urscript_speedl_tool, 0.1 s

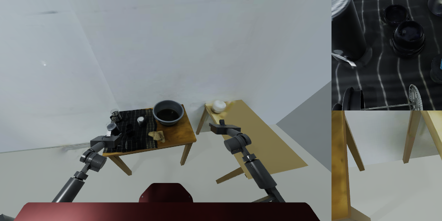R 375 649 465, 1 66 75, 100 1 -2, 74. L -382 704 412, -2 65 76, 100 2 0, 74. Base. Camera 897, 0 73 69, 100 0 0

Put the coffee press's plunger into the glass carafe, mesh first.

speedl(in_tool([0.000, 0.000, 0.000, 0.00, 0.00, 0.00]), a=5) # right
rq_move(0) # right
speedl(in_tool([0.000, 0.000, 0.000, 0.00, 0.00, 0.00]), a=5) # left
rq_move(0) # left
set_base([0.046, -0.020, -0.09])
